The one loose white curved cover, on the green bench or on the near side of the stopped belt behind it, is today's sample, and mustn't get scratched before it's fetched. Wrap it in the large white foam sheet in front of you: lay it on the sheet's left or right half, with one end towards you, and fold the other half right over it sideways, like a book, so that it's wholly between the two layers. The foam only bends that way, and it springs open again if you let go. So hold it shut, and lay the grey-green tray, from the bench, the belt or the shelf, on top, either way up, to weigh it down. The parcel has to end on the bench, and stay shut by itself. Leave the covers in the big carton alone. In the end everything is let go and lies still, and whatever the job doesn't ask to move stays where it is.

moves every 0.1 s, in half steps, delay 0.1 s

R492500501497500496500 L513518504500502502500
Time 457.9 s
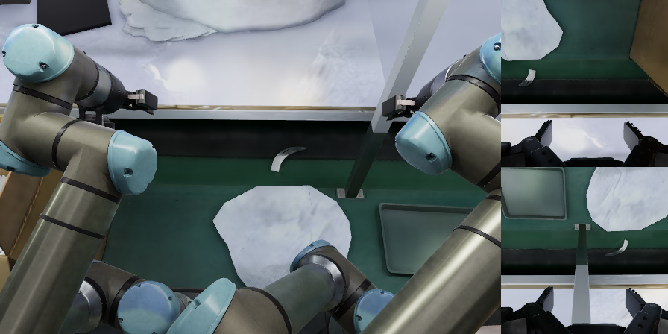C558 R578643368502589546400500505087 L429644377502588547400500504087

R484500503495500495500 L525536505499504504500
R477500506495500493500 L547568512498510511500
R479498506495500493500 L557584514498512513500
R479498506494500491500 L575608519497516515500
R479500506492500491500 L581616520497516515500
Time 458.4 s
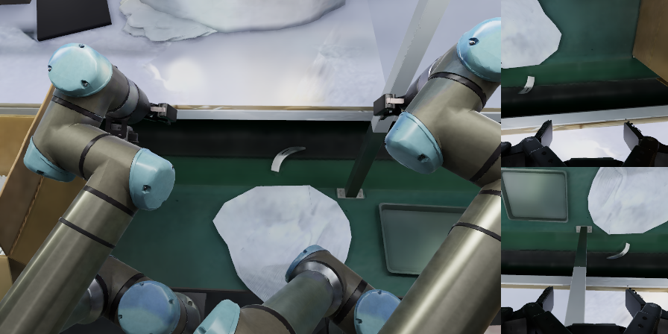C558 R574644369506590543400504505087 L437656379499589546401494510087

R479500506495502493500 L586624523497516517500
R479500508495502493500 L585624521497516519500
R479498506495502493500 L585624521497516519500
R477498508492500491500 L585624521495518517500
R479498506492500491500 L585624521497516517500
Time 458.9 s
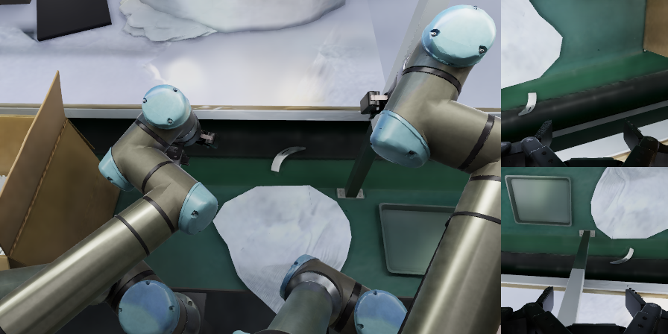C558 R569644370512592538401510505087 L456683384493589544404481523087

R479500506494500491500 L583626521497516517500
R479500506495500493500 L585626521497516519500
R477498506495500493500 L583626521495518517500
R487498505495500497500 L585624521495518517500
R494500501 L583624521497518517500
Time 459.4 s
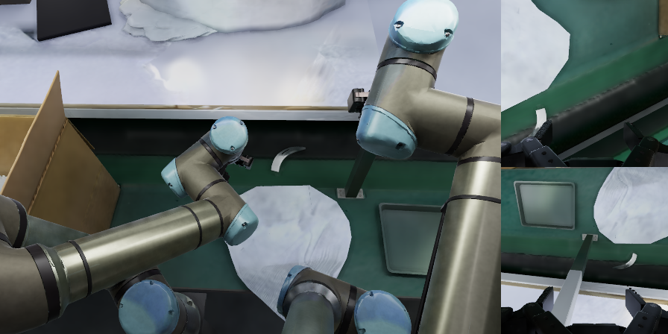C558 R564644371517593534402517504087 L476711389487589543412470536087

L586624523497516519500
L586624523497516519500
L586620535497516519500
L585616543497518517500
L585610562497516517500
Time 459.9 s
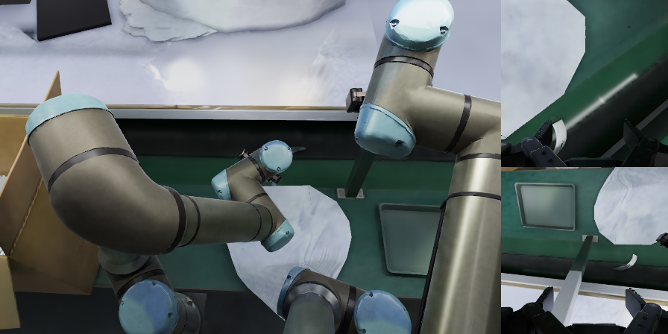C558 R564644371517593533402517505087 L494739394480588543422459547087

L584606570497514515500
L579598587498512513494
L576592594498512511494
L572582605498510511491
L571578609498510511500
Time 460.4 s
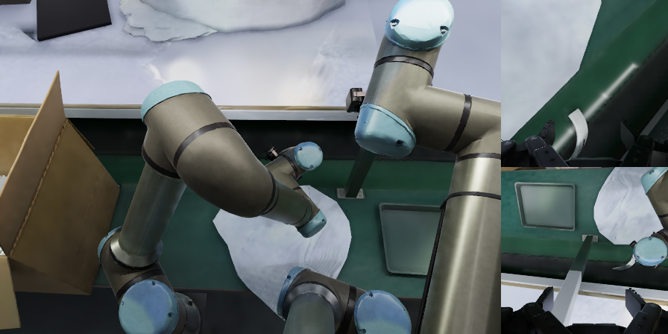C558 R564644371517593533402517505087 L513761412475587544432452556082

L562570604498510511494
L556566595498510509500
L544550573498506509500
L533540559499504506500
L516520530
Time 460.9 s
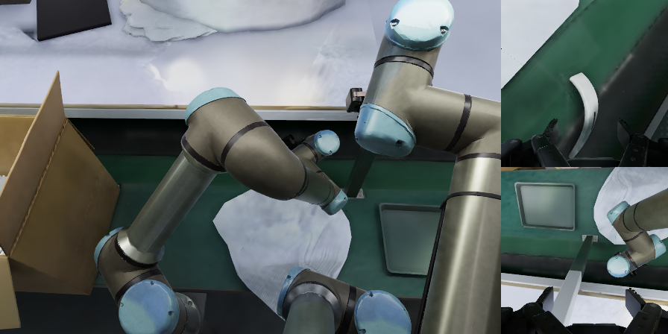C558 R564644371517593533402517505087 L526775433472585544439449561075

L505510513
hold
hold
L498506500507502507489
L496512499513502514489
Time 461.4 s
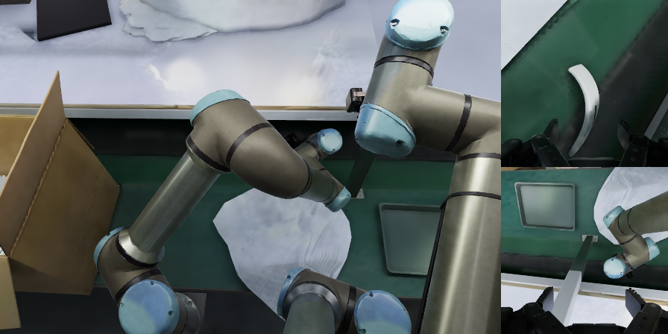C558 R564644371517593533402517505087 L528777436472585545441448561075

L493520497524504522473
L491522498529504527482
L492522499529504527473
L492518503522502522483
L490522510512502512490
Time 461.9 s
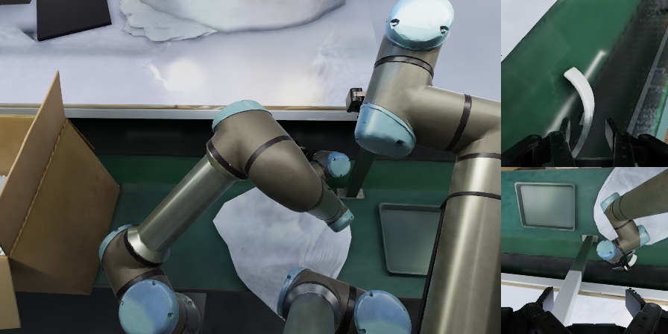C558 R564644371517593533402517505087 L526781436459569560453428551043

L487526517505500505500
L486528521
L484524523
L486518521
L488512521
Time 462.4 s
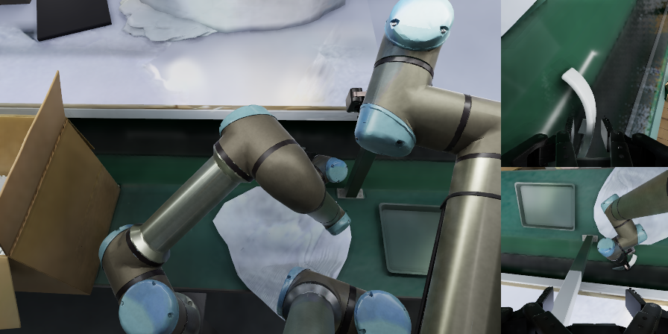C558 R564644371517593533402517505087 L523786439457565562456424549037

L494506511
L497502507
L500500500500500500463
L500500500500500500463
L500500500500500500463
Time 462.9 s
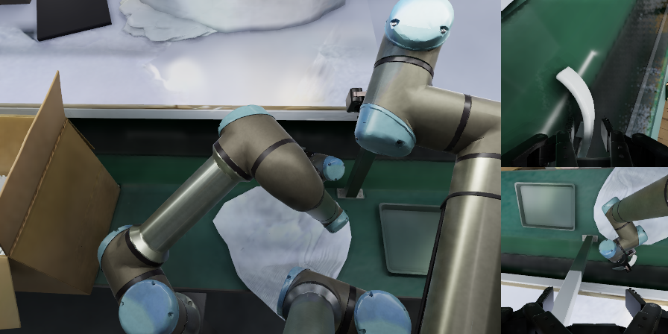C558 R564644371517593533402517505087 L521787441457565562456424549030

L500500500500500500478
L502502498500502498488
L502502498500502498488
L502502498500500498488
L502504498
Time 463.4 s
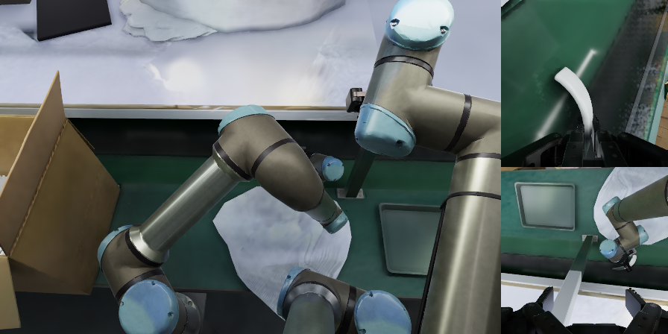C558 R564644371517593533402517505087 L521787442457565563456424548012

L502504498
L502504498
L502504498
L502504498
L502504498
L502504498
L502504498
L502504498
L502504498
L502504498
L502504498
L501482494
L501462492
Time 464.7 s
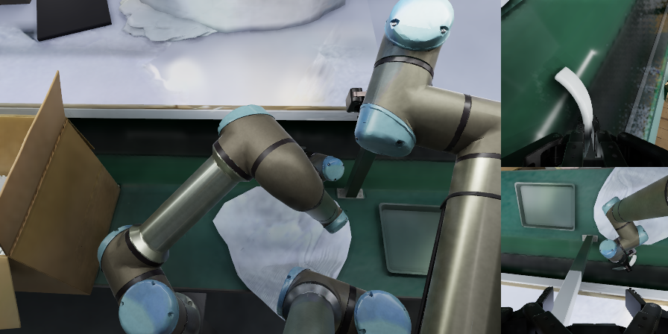C558 R564644371517593533402517505087 L521787442457565563456424548011

L497422484
L497400482498502500490
L476392449498490500490
L460402424496478501490
L435436392498462500490
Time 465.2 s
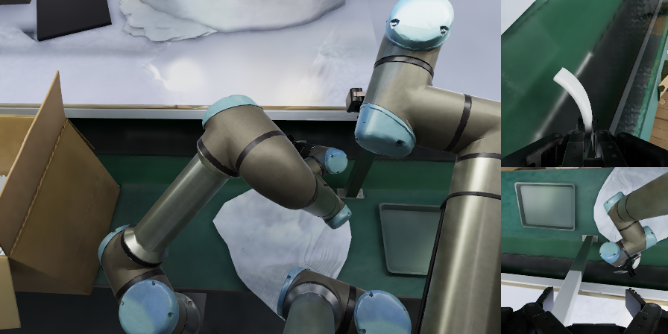C558 R564644371517593533402517505087 L518769435455566560455425548010

L427464381496456501490
L420486372498452502490
L420486372496452503490
L420488372498452502490
L420488372496452501490
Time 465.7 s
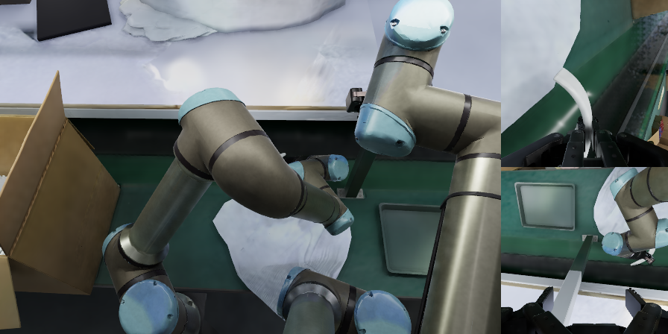C558 R564644371517593533402517505087 L501762408436566540442425531010

L421488372498452500490
L421486372496452501490
L421488372496452501490
L421488372496452501490
L437524392498464502490
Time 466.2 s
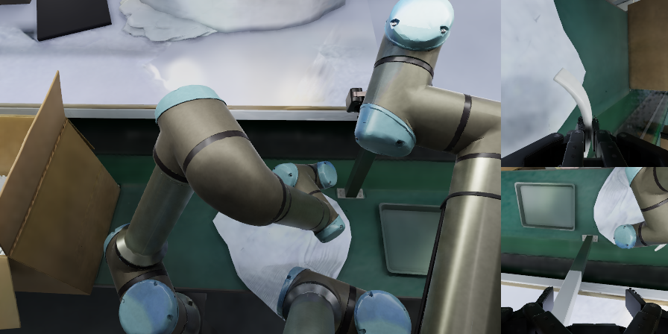C558 R564644371517593533402517505087 L483759379426566511435425510010

L455558413498474502490
L480580449500490500490
L490572467
L500556488
L499544492
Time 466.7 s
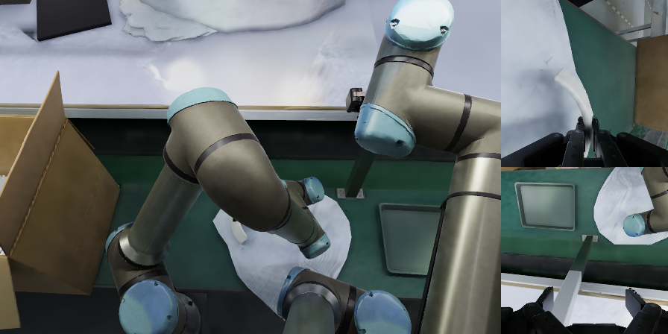C558 R564644371517593533402517505087 L476771364425566500434425501010

L500524498
L502510500
hold
hold
hold
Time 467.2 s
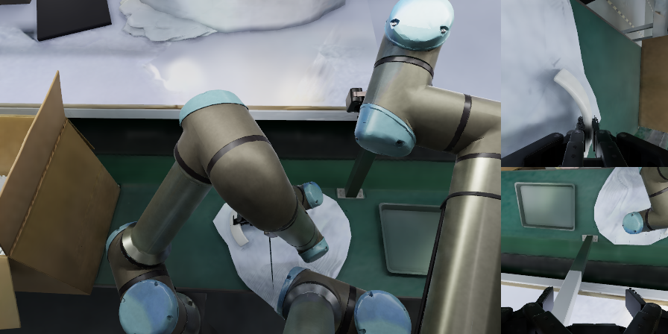C558 R564644371517593533402517505087 L476776364425566500434425501010

hold
L500500500500500500528
L502500500500500500528
L502498500500500500528
L502498500500500500518
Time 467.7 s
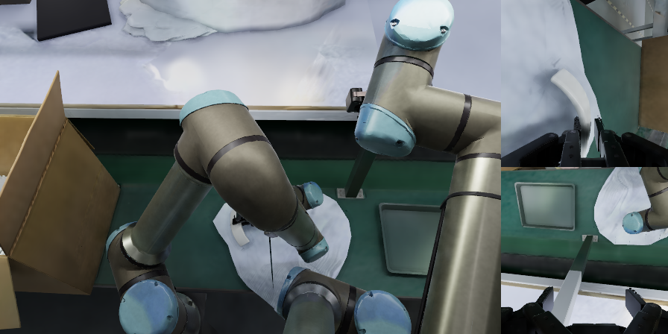C558 R564644371517593533402517505087 L476776364425566500434425501025

L518484501500500500506
L537468501
L564454503497496496500
L574452503496494491500
L604448503492488479512
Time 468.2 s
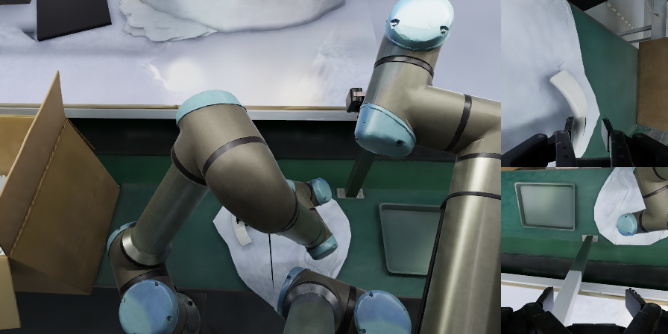C558 R564644371517593533402517505087 L483770364425566499434425501038

L625446503491484471512
L649462503491486471517
L653480502493490475506
L656508498497496482509
L656522496500498488500
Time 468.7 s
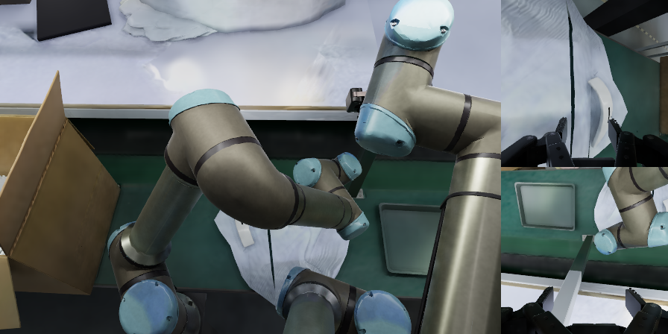C558 R564644371517593533402517505087 L513762365440579488421439498055

L655534492501500492507
L655532492500500490500
L653532492500500490507
L655532492500500490500
L645532494501500492507
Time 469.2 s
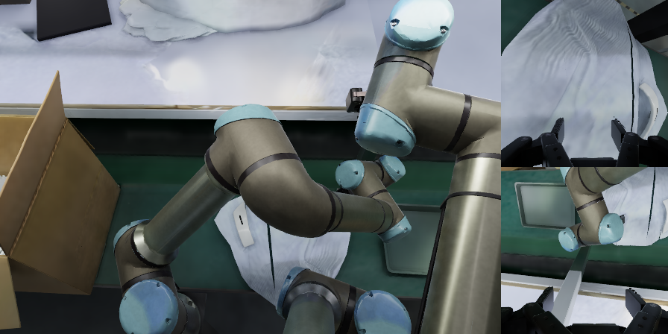C558 R564644371517593533402517505087 L548769363447584488416446498063

L635530493501500492500
L603522495501500494500
L580518495
L538508497
L516506499
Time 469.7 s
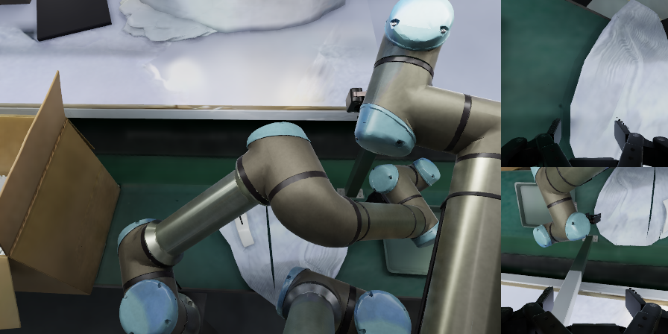C558 R564644371517593533402517505087 L573774362451587488413451497069

L498500498
hold
hold
L493516505499496506487
L487532508501494514487
L479546508501494514484
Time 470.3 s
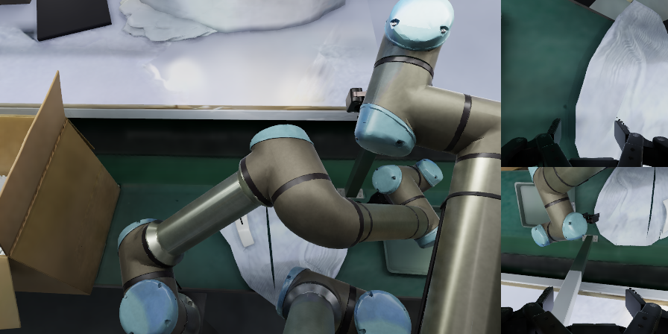C558 R564644371517593533402517505087 L574776362450585488414449496063

L476546502501498508500
L477538498
L479532498
L487518498
L492508499
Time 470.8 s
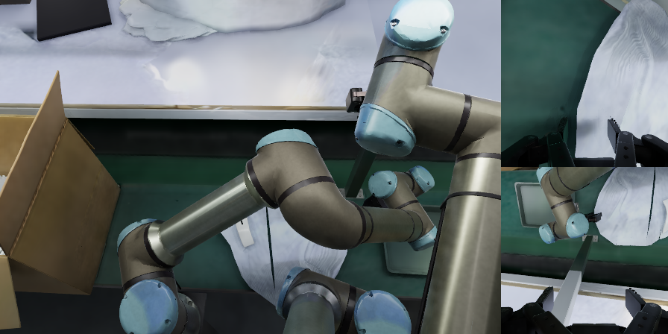C558 R564644371517593533402517505087 L569784362446583487417445495052

L498502500500500502460
L498502500500500502460
L500500502500500500460
L500500500500500500463
L500500500500500500478
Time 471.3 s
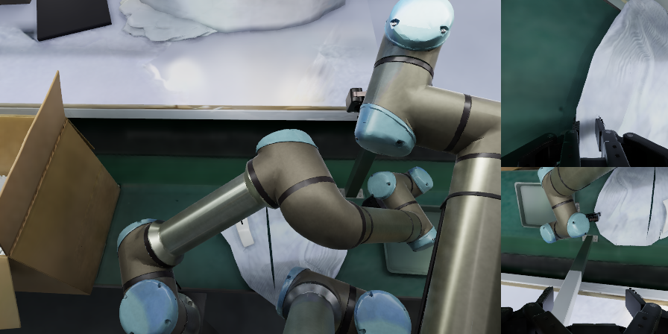C558 R564644371517593533402517505087 L569784362445583487417444495017

L500498500500500500488
hold
hold
hold
hold
L502498500500500500540
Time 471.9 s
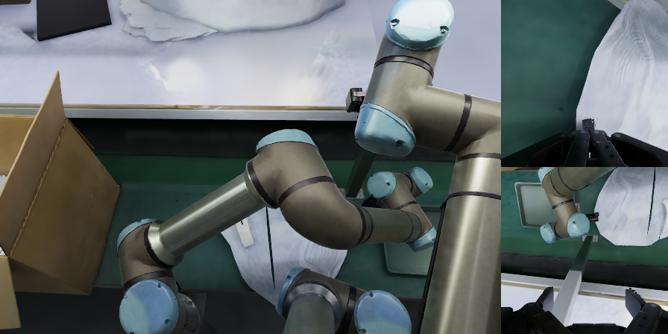C558 R564644371517593533402517505087 L569784362445583487417445495000

L502498500500500500540
L502498502500500500540
L502498502500500500540
L504500501499500508529
L504504499499500516517
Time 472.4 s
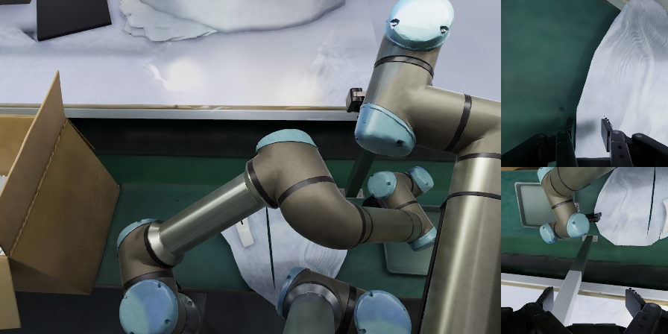C558 R564644371517593533402517505087 L569784363445583487417444495043

L502508500500500520505
L496508499501500516500
L486506499501500508500
L479504498
L473504497
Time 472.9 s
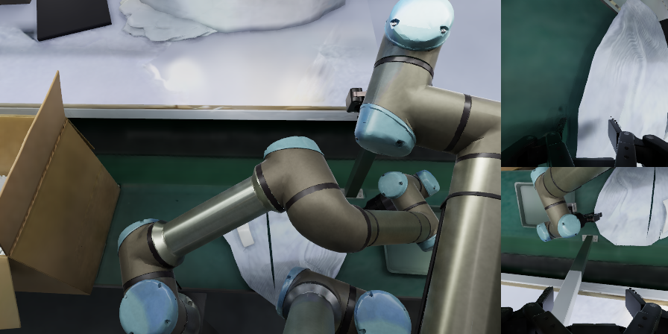C558 R564644371517593533402517505087 L568785362437576487423436495054

L476500500
L484502501
L494500501
L500500500500500500460
L500500500500500500460
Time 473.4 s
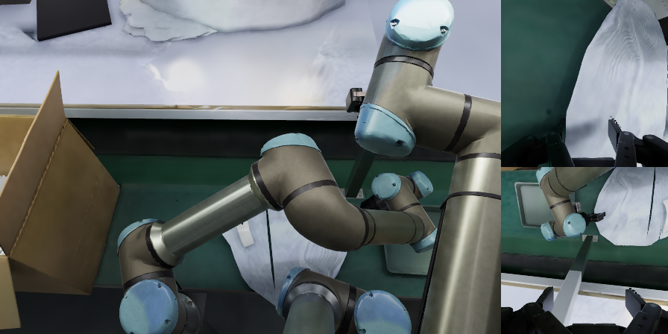C558 R564644371517593533402517505087 L565785362437576487424436495054

L500500500500500500460
L500498500500500500461
L500496500500500500476
L500494500500500500486
L498492500500500500491
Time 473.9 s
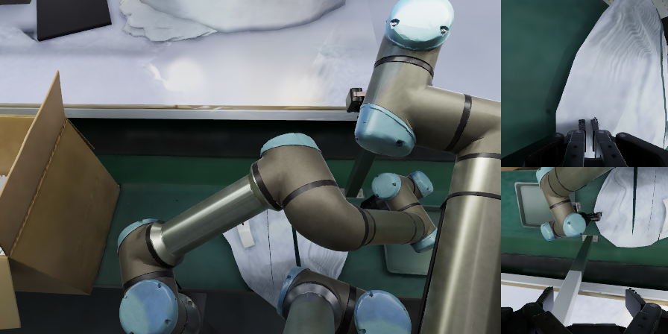C558 R564644371517593533402517505087 L565784362437576487423436495009

L496490501500500500491
L496494501498500502491
L498496500
hold
hold
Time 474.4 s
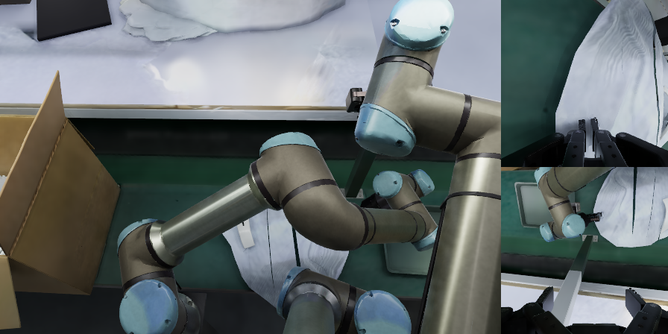C558 R564644371517593533402517505087 L565783362436576487424435495009

hold
hold
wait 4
L496484501502500487491
L492466499502502477491
L482432499503502459491
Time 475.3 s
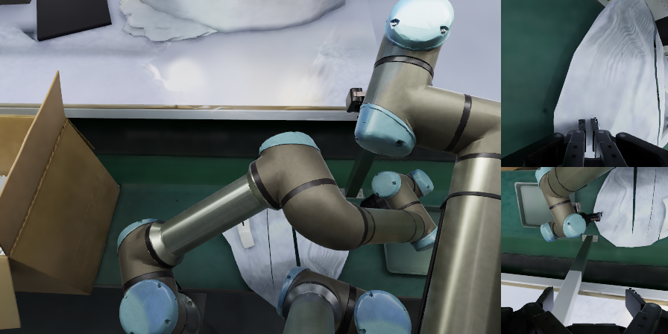C558 R564644371517593533402517505087 L564782362439578487422438495009

L477412498503502451491
L461394499506500442491
L451390497505500440491
L432394496504500444491
L424400496503500449491
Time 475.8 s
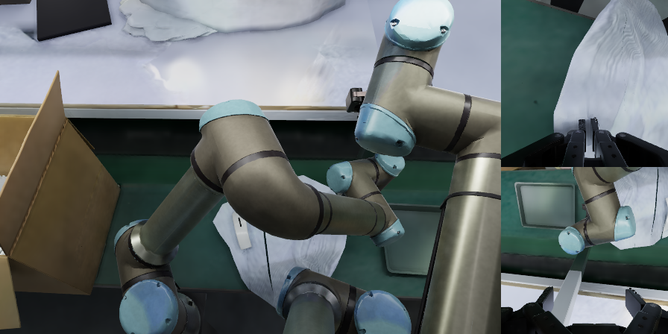C558 R564644371517593533402517505087 L556762362474596490404474494009

R511518496498494498500 L410414496503500453491
R523538492494488499500 L402424496503500453491
R544572484488480500500 L391440494503500449491
R555592480484474503500 L389450492502500447491
R569616475482468503494 L385462493504500442491
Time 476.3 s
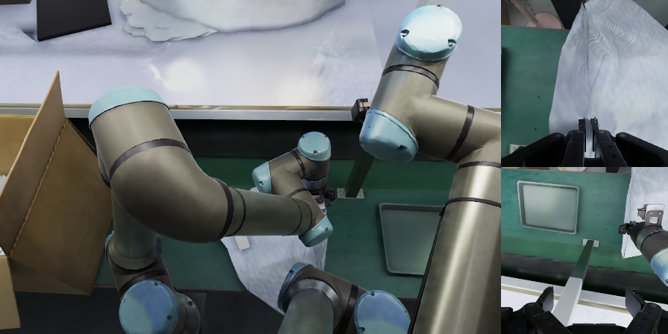C558 R569652369515594530402517495087 L535745360513599492401512494009

R574624472480464504494 L385468493505500440491
R578630471480462504492 L381478494504500434491
R580630471478462502500 L379482492503500430491
R578632471480462502495 L377492492504500432491
R580632471478464502500 L379498492505500438491
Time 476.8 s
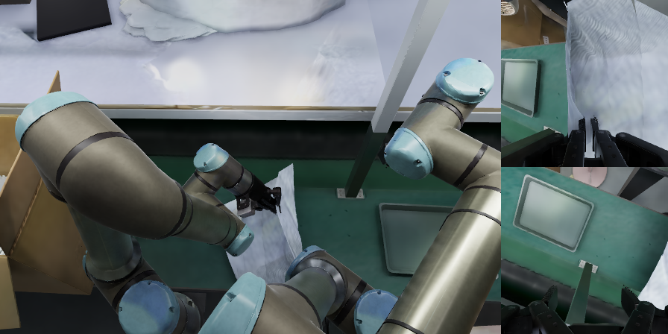C558 R586680363506598518407512466079 L508739359559581495419559495009

R551584480486476503495 L422504494503500463491
R523536492492490501500 L467502496501500484491
hold
hold
hold
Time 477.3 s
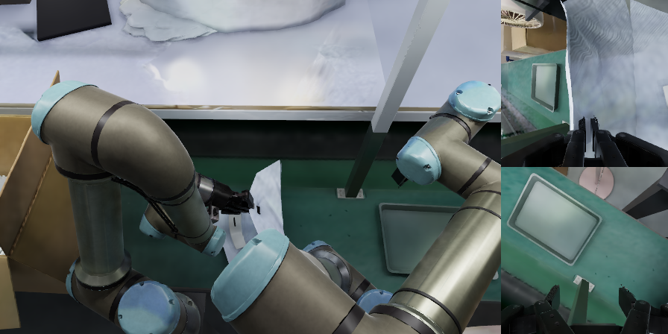C558 R594694360503599510412507453074 L496739358575566496434575496009

hold
R511518496498496500470 L479504498501500504491
R523538492494490501470 L461508497499500506491
R544572484490480502473 L426516497500500510491
R553592480486474503490 L410520496498500513491
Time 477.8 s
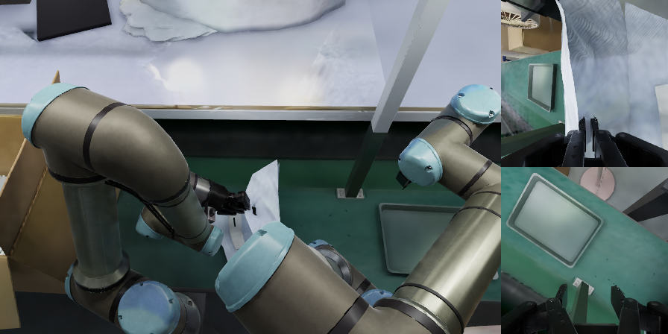C558 R597698359502600508414506449050 L492740358573568496432573496009

R566616474482468503506 L393530493500500512492
R572624472480466502500 L391540494500500510492
R578630469478464502506 L397552495
R578630469478464504500 L404556495
R576630470478464504505 L416558495
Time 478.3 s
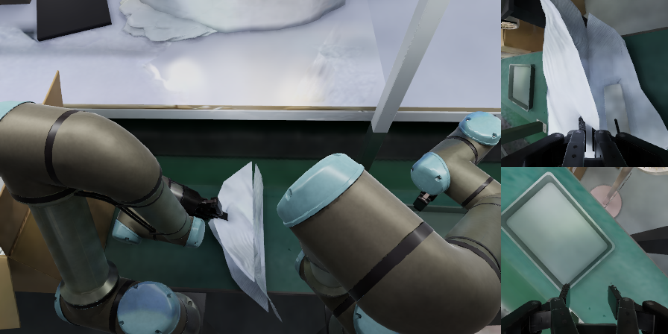C558 R612723354500600494429496429051 L469749356568573495427568496009

R576630470478462504500 L420558496
R575630468478462502506 L436550497
R577632467478464504500 L447542498
R579628485478462504505 L471522499
R580628502478460504500 L488512500
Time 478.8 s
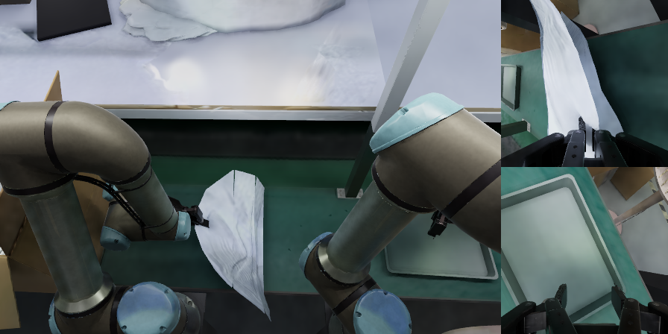C558 R629752347502597478453481414058 L454760356568573495427568496009

R575612543474454503492
R570602572472450503491
R557576611472452503484
R545566624474456505492
R522538630486476503493
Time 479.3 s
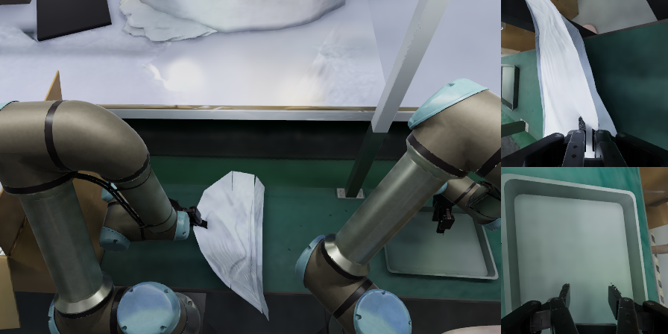C558 R645775361510591461486462409047 L453761356568573495427568496009

R507522625494488501500
R493506597
R492506577
R495504538
R497502517
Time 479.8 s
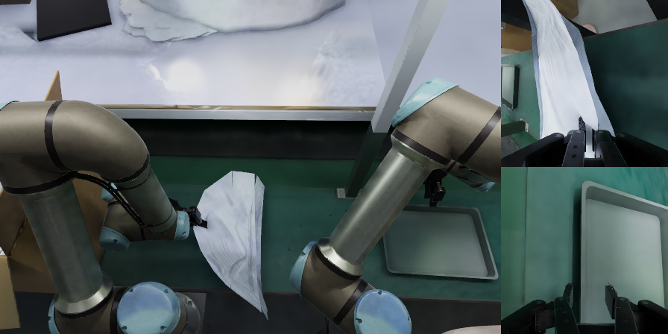C558 R647779384513590457493458409043 L453761356568573495427568496009

hold
hold
R501518492500502502491 L496514499502500502492
R503534483498502502491 L492528499506500501492
R504546479498502502490 L487542498509500502492
R504544479 L487542498508498501492
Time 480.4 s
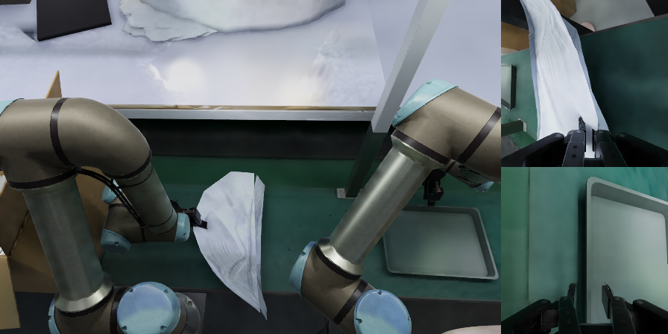C558 R647783384512590457493458410034 L452764356568573497427568497009

R505536481 L489542498506498501492
R503530483 L491540498504500499492
R502516489 L494536499
R501508496 L496534501
R500502498500500500467 L496534501
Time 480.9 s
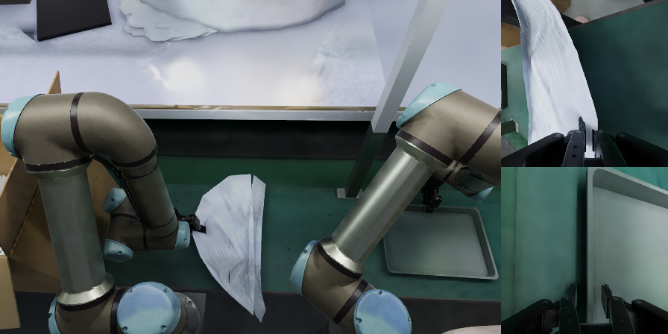C558 R648789381512589457493457410033 L450773356568574500426568500009

R500502498500500500467 L498534498
R500500498500500500468 L498522498
R500500500500500500484 L500508498
R500500500500500500492
R500500500500500500492
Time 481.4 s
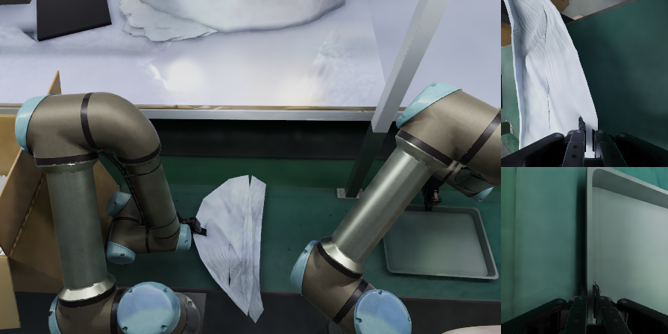C558 R648789381512589457493457410008 L450778356568574500426568500009

R500500500500500500492
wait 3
R507478493500504500492
R513458483502508498492
R527450469502530498492
R535460459502550498492
R545468447500570500492
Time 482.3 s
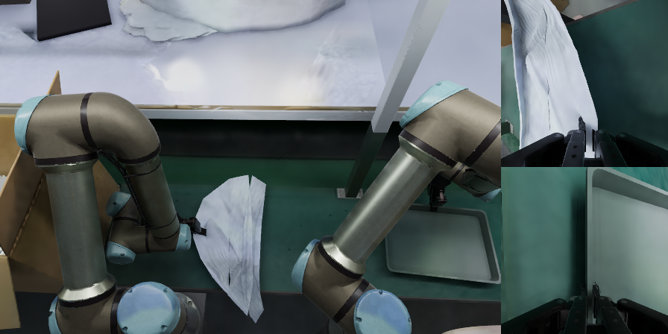C558 R651783377508590456483458411008 L450778356568574500426568500009

R548468442500574500492
R541468437500576500492
R533470435500576500492
R516470430500578500492
R507470426500578500492
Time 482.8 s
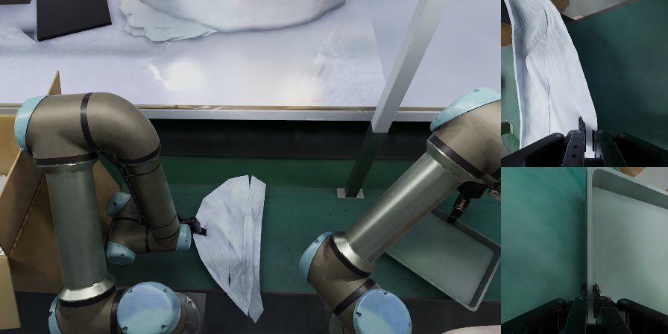C558 R659777363482589459437457435008 L450778356568574500426568500009

R489472427500578500492
R479474431500578500492
R441472434500566498492
R408468432500554498492
R371468440500540498492
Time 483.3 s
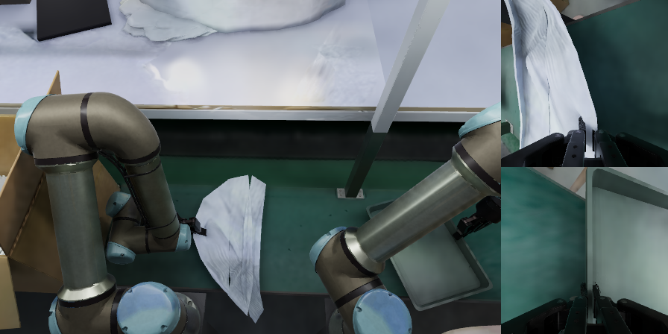C558 R653771347463589475412457480008 L450778356568574500426568500009

R359472453502536500492
R348474469502524500492
R345474478502516500492
R344474492500506500492
R343474500
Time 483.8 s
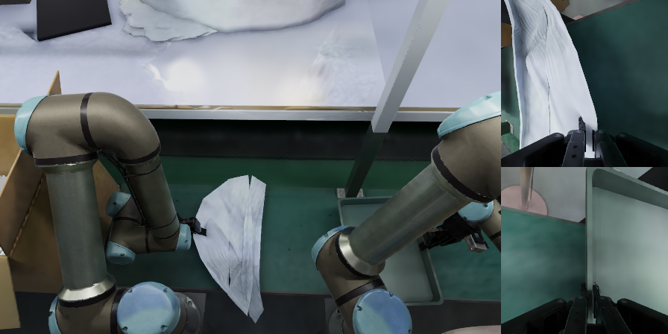C558 R620765338458590484409458499008 L450778356568574500426568500009

R343474509
R343476507502500500492
R345476520
R347474530504500499492
R356472559504500499492
